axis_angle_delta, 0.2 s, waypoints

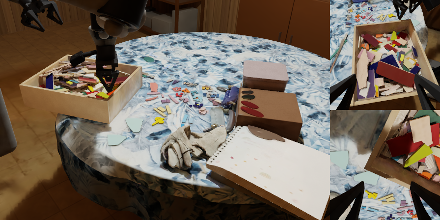R 365 1 131, -1 0 -100, 56 83 -1, 70. L 354 324 251, 26 -75 -61, -95 -32 -1, 89. Camera -146 -783 605, 59 61 -53, 72 -70 1

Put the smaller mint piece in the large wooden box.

right position: -1.7 -2.4 0.1; rotation: 0.32 -0.35 -0.88 1.0; gripper: 7.1
left position: 0.0 0.0 0.0; rotation: -0.31 -0.19 -0.93 0.1; gripper: 8.9
